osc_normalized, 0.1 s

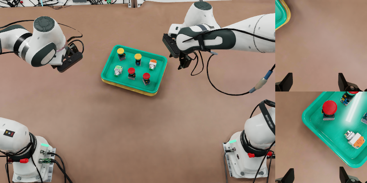R 391 -201 181, -10 19 -98, 90 43 0, 80. L 384 339 223, 19 9 -98, -63 78 -5, 79. Camera -242 -20 1168, 43 1 -90, -2 -100 -2

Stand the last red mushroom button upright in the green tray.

done
